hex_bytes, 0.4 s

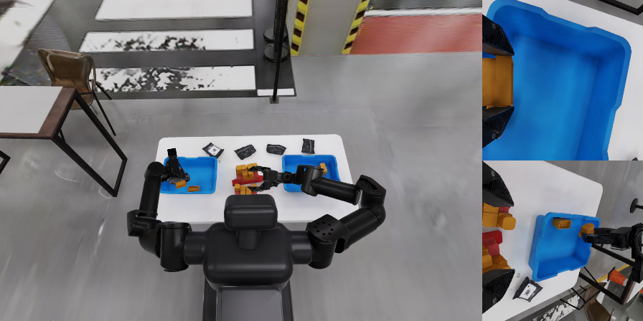R 16 1210 620, -79 54 27, 6 -37 93, 77. L -369 1324 670, -12 96 25, 97 6 25, 63. Camera 1437, -2 86 52, 100 2 0

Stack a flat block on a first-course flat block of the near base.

84E84D6B674395C77940D755AB06D06DA6AD5F1CB1
